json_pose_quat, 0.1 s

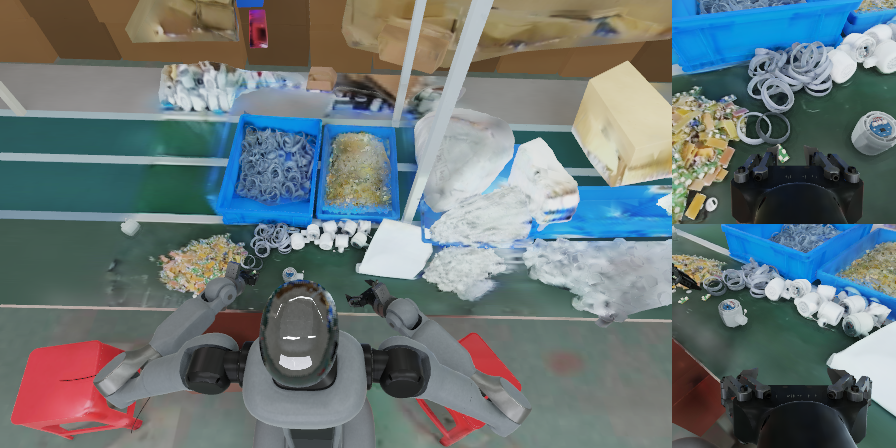R 359 -147 135, 59 42 -69, 60 -80 3, 92. L 448 255 61, 61 -17 -77, -26 -97 1, 34. Camera -185 -48 1427, 54 -2 -84, 1 -100 2
{"right": {"position": [0.359, -0.147, 0.135], "rotation": [0.114, -0.869, -0.296, -0.380], "gripper": 0.092}, "left": {"position": [0.448, 0.255, 0.061], "rotation": [0.049, 0.933, -0.122, 0.335], "gripper": 0.034}}

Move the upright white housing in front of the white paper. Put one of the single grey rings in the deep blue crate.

{"right": {"position": [0.370, -0.114, 0.128], "rotation": [0.123, -0.863, -0.328, -0.364], "gripper": 0.091}, "left": {"position": [0.464, 0.250, 0.048], "rotation": [0.043, 0.938, -0.125, 0.319], "gripper": 0.026}}
